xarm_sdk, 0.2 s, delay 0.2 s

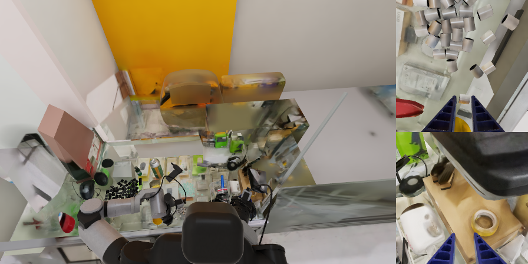R 353 -239 124, 80 -36 -47, -41 -91 0, 22. L 258 195 14, 4 -8 -100, -89 -46 0, 19. Camera -42 -3 1177, 62 3 -78, 2 -100 -2
right.set_servo_cartesian([352.7, -238.8, 124.4, 179.8, -61.9, -24.2])
right.set_gripper_position(182)
left.set_servo_cartesian([257.9, 195.1, 13.6, 180.0, -4.9, -62.4])
left.set_gripper_position(157)

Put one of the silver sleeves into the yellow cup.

right.set_servo_cartesian([350.6, -233.2, 124.0, 180.6, -62.0, -24.5])
right.set_gripper_position(185)
left.set_servo_cartesian([257.9, 195.0, 13.5, 179.9, -4.9, -62.4])
left.set_gripper_position(164)
